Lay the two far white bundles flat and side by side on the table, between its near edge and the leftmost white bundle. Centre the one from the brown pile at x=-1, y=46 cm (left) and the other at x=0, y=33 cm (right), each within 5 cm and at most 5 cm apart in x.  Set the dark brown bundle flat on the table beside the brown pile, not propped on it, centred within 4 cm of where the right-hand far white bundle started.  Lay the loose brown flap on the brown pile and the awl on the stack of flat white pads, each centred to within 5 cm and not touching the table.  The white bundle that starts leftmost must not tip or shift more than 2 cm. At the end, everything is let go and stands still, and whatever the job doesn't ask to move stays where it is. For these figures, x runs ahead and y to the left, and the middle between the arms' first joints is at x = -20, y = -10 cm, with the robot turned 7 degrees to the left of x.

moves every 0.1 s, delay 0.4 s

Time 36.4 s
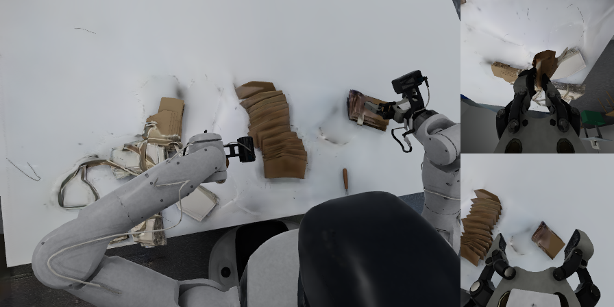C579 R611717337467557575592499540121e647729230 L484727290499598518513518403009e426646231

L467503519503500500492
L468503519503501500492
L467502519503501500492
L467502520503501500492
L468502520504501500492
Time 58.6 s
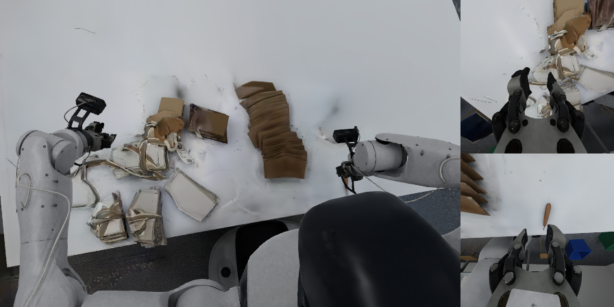C579 R593752280501600497600499508037e658652258 L407724308514590540594501466032e414659207

R504508500503501500500
R502508499
R502507498501501500500e497494502
R502506498502501500500e494490504
R503505499
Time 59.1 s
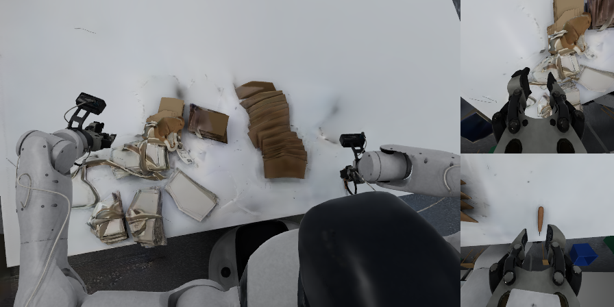C579 R597758279501600504600499504037e662654254 L407724308514590540594501466032e414659207

R502505499
R501505500501501500500
R501504500e495492503
Re495491502
R501499501
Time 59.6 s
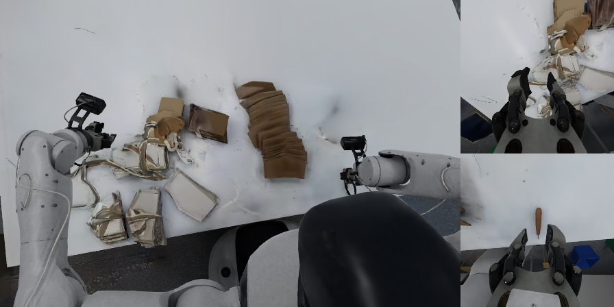C579 R598761278501600506600499502037e661652255 L407724308514590540594501466032e414659207

hold
hold
hold
hold
hold
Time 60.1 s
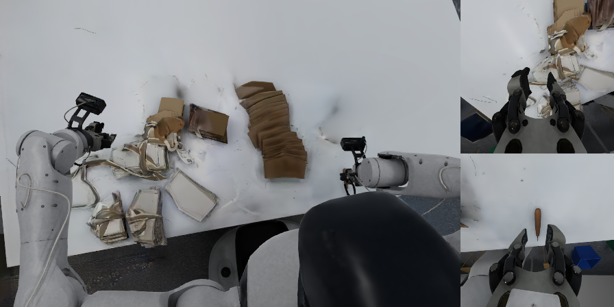C579 R599762278501600507600499502037e659651256 L407724308514590540594501466032e414659207

R501502501
R501504501501501500500
R502506501
R501507499e489488508
R500507500e484483511
R504504501
R503504500
R501506500e488491508
R500505500e485487509
R503505500
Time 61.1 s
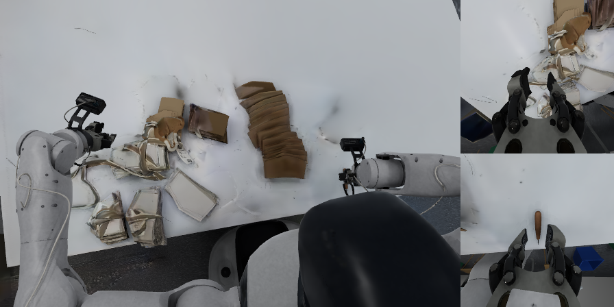C579 R599765278500600508600500501037e656648259 L407724308514590540594501466032e414659207

R502506501
R501505499
R500504499e488492507
R500505500e486491508
R503505501
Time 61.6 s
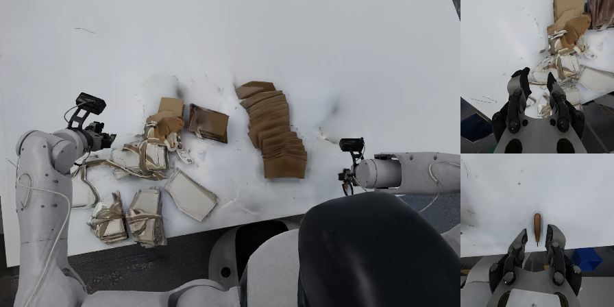C579 R599767278501600508600499501037e651645262 L407724308514590540594501466032e414659207

R502506500
R501506499
R500500500
hold
R501499500
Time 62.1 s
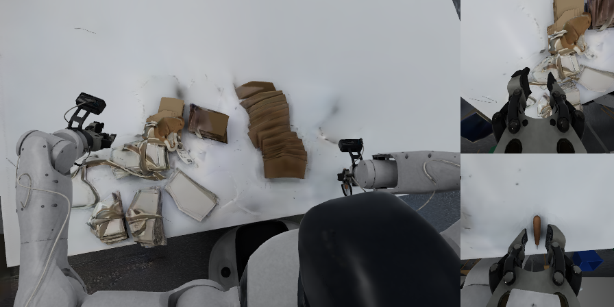C579 R599769278501600508600499501037e648643264 L407724308514590540594501466032e414659207

hold
hold
R500499499
R500499499500500500465
R500499499500500500465e496496501
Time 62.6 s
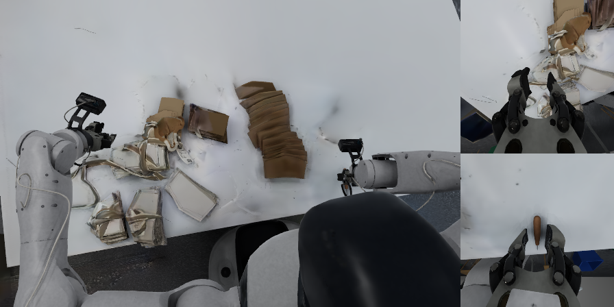C579 R599769278501600508600499501035e648644264 L407724308514590540594501466032e414659207

R500500500500500500477e496496501
R500500501500499500489
R500500501500500500489
R501500500500500500489
R500487500
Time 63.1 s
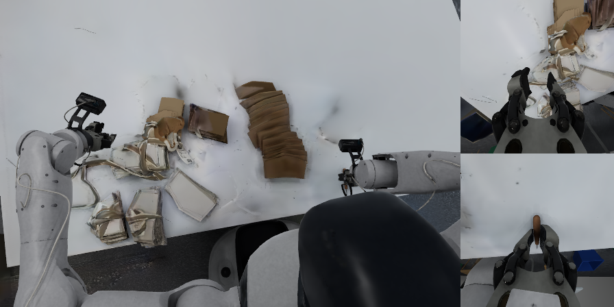C579 R599769278501600508600499501012e647643264 L407724308514590540594501466032e414659207

R500475500
R496464505
R493459508
R494474508e493478486
R497490506e493489496
